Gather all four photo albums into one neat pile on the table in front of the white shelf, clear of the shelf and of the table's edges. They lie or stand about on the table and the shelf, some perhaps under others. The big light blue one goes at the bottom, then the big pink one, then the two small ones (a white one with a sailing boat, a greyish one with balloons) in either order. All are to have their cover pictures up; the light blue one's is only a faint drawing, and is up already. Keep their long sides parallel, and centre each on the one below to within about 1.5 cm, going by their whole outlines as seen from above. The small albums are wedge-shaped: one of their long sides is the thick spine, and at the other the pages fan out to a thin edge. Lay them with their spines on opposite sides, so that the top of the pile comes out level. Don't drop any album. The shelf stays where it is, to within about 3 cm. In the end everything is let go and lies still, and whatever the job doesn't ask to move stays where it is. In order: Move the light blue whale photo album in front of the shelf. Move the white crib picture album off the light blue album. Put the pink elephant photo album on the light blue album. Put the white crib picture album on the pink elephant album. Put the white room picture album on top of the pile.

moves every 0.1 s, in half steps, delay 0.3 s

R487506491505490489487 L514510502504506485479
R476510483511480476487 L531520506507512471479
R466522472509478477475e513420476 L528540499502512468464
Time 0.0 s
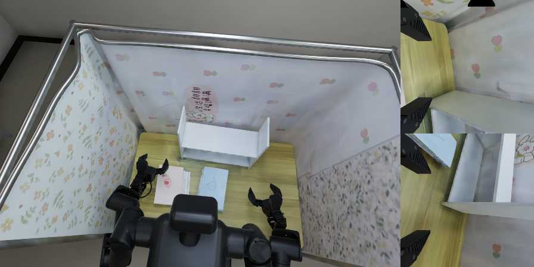C566 R590790302484558580598500519108e576740167 L452790341519555581597501476108e419780214

R464526470507480477480e532422484 L530536500504512465473e480474470
R464526468507478475474 L535530492500510466472e477478479
R464522470509476477482 L536528482496512468482
R469522474511478476478e539458503 L541512471492512467484
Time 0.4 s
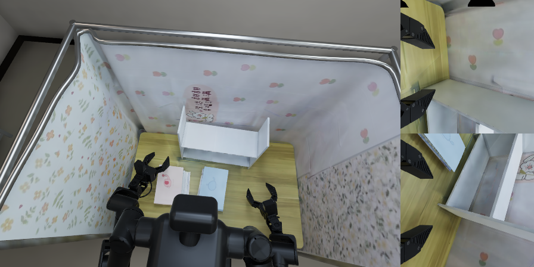C566 R586791299483553583592479532085e578731164 L459792343539542582592480466073e418777208

R471520475511478476485e549460508 L540506463486510467490
R466522472510474479481 L541496455484508470494e486482484
R473518477512478478487 L542492451482508470500e476476481
R486512486507488487492 L526500467488506483500
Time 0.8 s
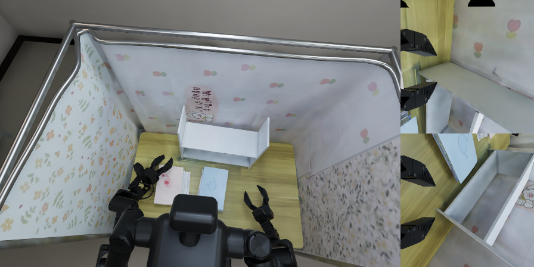C566 R579794295478549585580459544059e582723163 L468795337556535575581456460052e417774205

R486508488509486489491e529492511 L528496466488506483500
R482508486516480482493e536496514 L543486453483510474500
R486512486507486489495 L526492467488506483500e479482492
R489510489509486489494 L524492469488506483500e473480493
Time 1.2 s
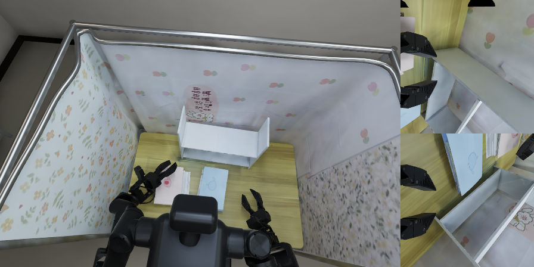C566 R575795292474544586568445549046e586722164 L476793329565531569570439462050e415771202

R482506488516478484495 L542490451483510474500
R491508491511486489500 L528496466488506483500
R491506493511484489500 L526496469488506483500
R485502490516476486500 L535490458483508474500e485486494
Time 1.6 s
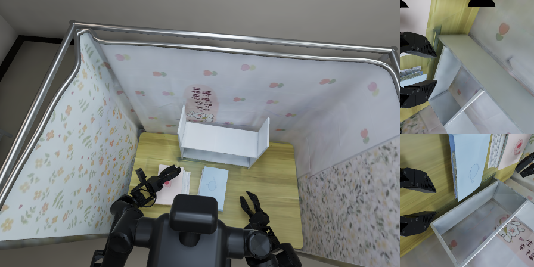C566 R571797288466540585554434552039e591722166 L483790321574527562556424466050e413768200

R489506489520474483500 L539494453478510470500e479484496
R489506489520474483500 L535498454476512471500
R487508490520474483500 L530498460476512471500
R487508490520474485500 L526500465477512473500
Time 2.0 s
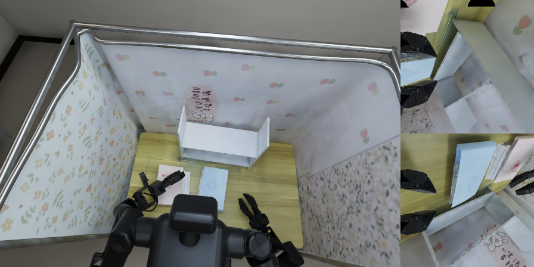C566 R568798286457534584540424552037e594726169 L490788313581520555540413472050e412767199

R487508490520474485500 L523500469477512473500
R484508488522474485500 L521500471477510473500
R482508486523472487500 L521502471477510473500
R482510486521472489500 L521502471477512473500
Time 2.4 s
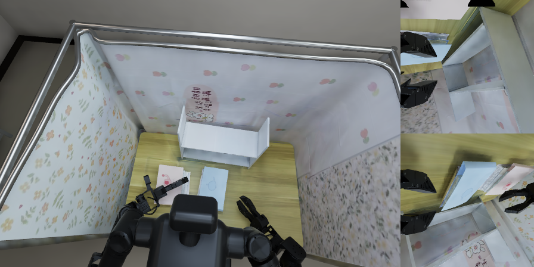C566 R565800283445528579521413545037e598732173 L495787305589510545518403486050e410766200

R482510486521472489500 L510504485486508486500
R480512484523472489500 L503504496
R478512483523472489500
R476512481521472491500
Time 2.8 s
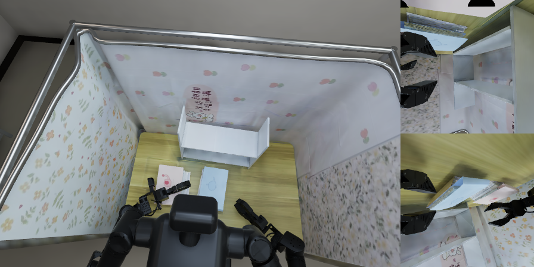C566 R560802278431521570505406534037e602737178 L499787301592500538500400500050e409767202

R476512483519474492500
R480510486515478494500
R482506488514482496500
R489504495508488497500
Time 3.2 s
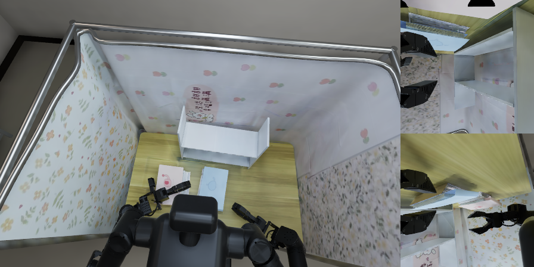C566 R556805274420517558493402518037e605742182 L499787300592501538501400500050e409768202

R491504495506490497500
R491504493508490497500
R491504493508490497500
R491504493508490497500
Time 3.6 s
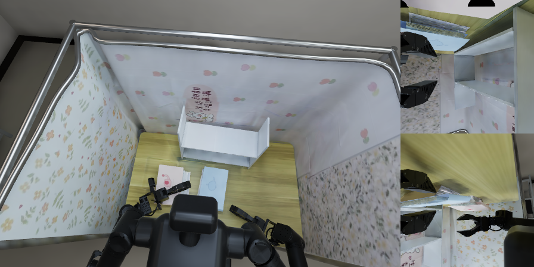C566 R553806272415515550489401511037e607743185 L499787300592500538500400500050e409768202

R489504495508490497500
R489504495506490497500
R494500497504494500500
hold
